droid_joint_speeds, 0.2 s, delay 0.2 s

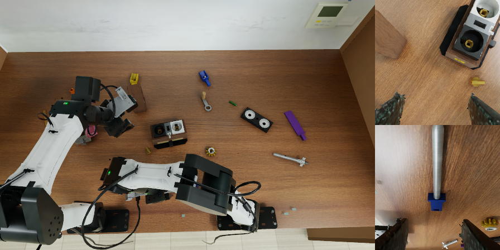R joints 75 119 87 -85 10 -19, 97 14 76, 5 -48 -88, 99 12 0, 48. L joints -6 80 62 -48 23 44, 311 155 166, 33 -42 -85, -80 -60 -2, 60. Camera -46 -36 878, 43 -2 -90, -2 -100 2

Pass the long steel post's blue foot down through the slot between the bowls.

[-0.01, 0.02, -0.01, 0.03, 0.00, -0.01, 0.48, 0.36, -0.15, -0.14, 0.02, -0.04, -0.07, 0.42]
